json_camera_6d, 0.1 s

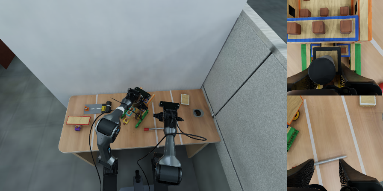R 142 140 942, 6 19 98, 99 14 -9, 42. L -38 72 1059, 7 34 94, 83 50 -25, 31. Camera 1026, 0 -56 -83
{"right": {"position": [0.142, 0.140, 0.942], "rotation": [0.150, -0.972, 0.179, 0.987, 0.136, -0.088], "gripper": 0.042}, "left": {"position": [-0.038, 0.072, 1.059], "rotation": [0.549, -0.798, 0.251, 0.833, 0.495, -0.247], "gripper": 0.031}}

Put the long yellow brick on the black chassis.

{"right": {"position": [0.142, 0.140, 0.942], "rotation": [0.151, -0.972, 0.178, 0.987, 0.137, -0.088], "gripper": 0.042}, "left": {"position": [-0.039, 0.072, 1.066], "rotation": [0.547, -0.799, 0.251, 0.833, 0.491, -0.255], "gripper": 0.000}}
